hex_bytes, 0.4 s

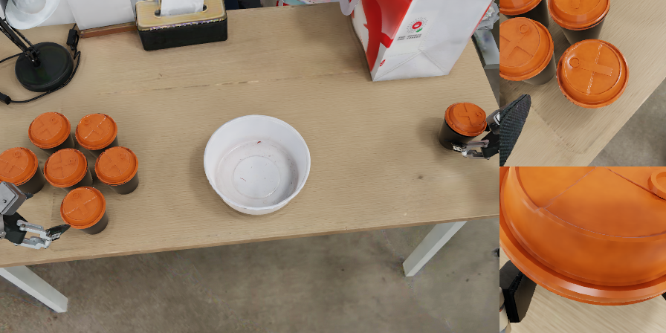R 490 966 572, -47 65 59, 78 0 62, 71. L -376 841 329, 39 77 51, 80 0 -60, 97. Camera 1004, 0 89 45, 100 0 0

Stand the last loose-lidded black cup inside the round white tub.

8E47FB7527EA8188025E982680776D800800800000
